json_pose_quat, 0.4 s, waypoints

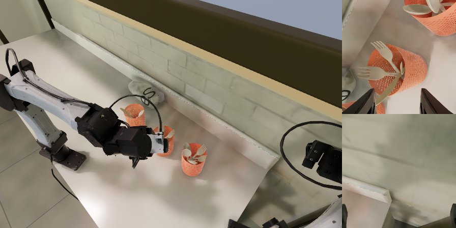R 189 -446 311, 83 0 -56, -2 -100 -3, 98. L 126 23 175, 66 -28 -70, -75 -36 -56, 43. Camera -171 -170 713, 61 26 -75, 39 -92 0
{"right": {"position": [0.189, -0.446, 0.311], "rotation": [0.007, -0.883, 0.017, -0.469], "gripper": 0.098}, "left": {"position": [0.126, 0.023, 0.175], "rotation": [0.094, -0.732, 0.560, -0.377], "gripper": 0.043}}

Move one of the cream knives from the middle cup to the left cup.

{"left": {"position": [0.128, 0.006, 0.181], "rotation": [0.027, -0.705, 0.550, -0.448], "gripper": 0.044}}
